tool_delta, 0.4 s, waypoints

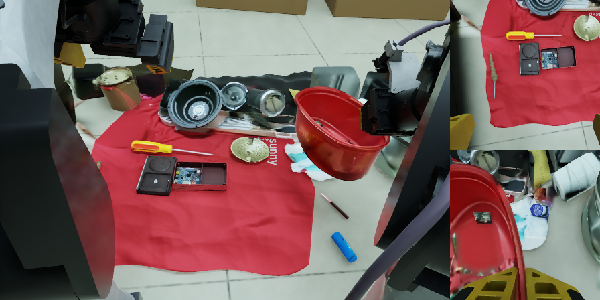R 257 357 495, -17 71 69, 99 10 14, 4. L -134 224 431, 3 87 50, 100 2 -9, 94. Camera 551, 2 66 76, 100 -3 0

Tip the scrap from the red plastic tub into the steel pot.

R529592519505501493496 L500500500
